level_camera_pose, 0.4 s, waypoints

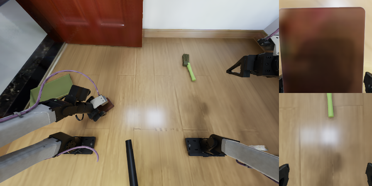R 401 261 212, -1 89 46, 100 2 -2, 90. L -253 536 135, 26 94 21, 63 -1 -77, 88. Camera 567, 0 91 42, 100 0 0
R600565303499589546600502498090 L437634284526594521563499423088

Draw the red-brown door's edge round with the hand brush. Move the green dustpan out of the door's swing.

R601568305499588548600502498090 L437629284526594521563499423090
